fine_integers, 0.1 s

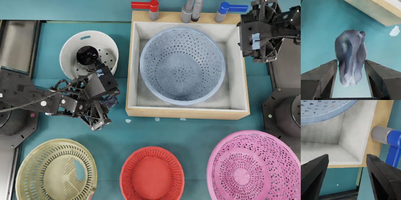R 214 -258 171, 46 32 -83, 83 18 53, 45. L 33 143 74, 23 -32 -92, -86 -50 -5, 31. Camera -129 3 677, 28 0 -96, 0 -100 0
21366,-25793,17082,17194,22638,8270,4451,3300,14331,7394,25316,-14735,5514,3133

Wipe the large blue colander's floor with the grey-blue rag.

25515,-26378,18313,19220,20900,8639,4492,2782,14797,3030,25441,-14773,5568,0
